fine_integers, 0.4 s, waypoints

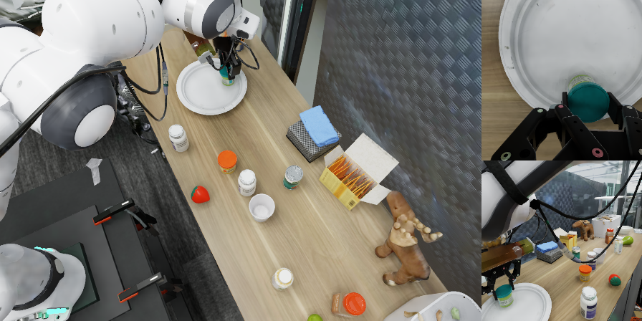R 640 355 50, 0 -1 -100, 0 100 -1, 51. Camera 376 -274 813, 19 40 -90, 90 -44 0
63953,35453,5016,10,31386,-91,5121

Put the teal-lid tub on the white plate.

63742,35372,5037,-38,31446,-51,7967
